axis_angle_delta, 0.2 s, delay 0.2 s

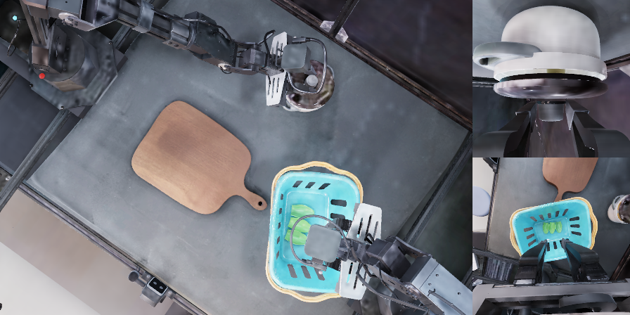R 3 -213 203, -11 34 -93, 94 33 1, 29. L 274 -21 90, 41 -77 -49, 88 47 0, 32. Camera -18 -21 912, 7 5 -100, 57 -82 0

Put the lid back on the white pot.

right position: 0.0 0.0 0.0; rotation: 0.61 -0.29 -0.74 0.1; gripper: 3.0
left position: -0.1 0.2 -0.6; rotation: 0.86 0.49 0.17 0.4; gripper: 2.0
